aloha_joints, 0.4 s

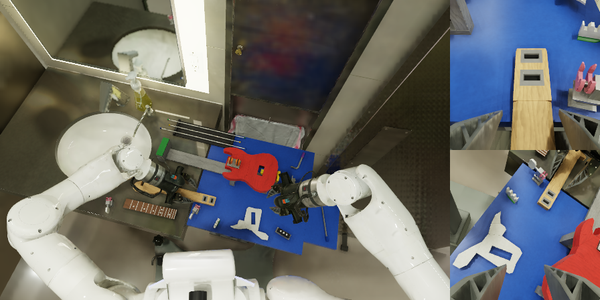R joints -66 30 76 -125 56 -3 68, 285 -198 221, 12 51 -85, 93 25 28, 28. L joints -15 -42 42 -90 -59 -9 -56, 377 64 23, -19 -68 -71, -96 27 0, 51. Camera 40 -39 1083, 44 -2 -90, -2 -100 1
[-0.270, -0.727, 0.730, -1.572, -1.038, -0.155, -0.982, 0.60, -1.157, 0.531, 1.332, -2.174, 0.974, -0.048, 1.184, 0.33]

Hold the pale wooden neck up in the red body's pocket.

[-0.252, -0.744, 0.731, -1.580, -1.034, -0.151, -0.950, 0.61, -1.157, 0.531, 1.332, -2.174, 0.974, -0.048, 1.184, 0.34]
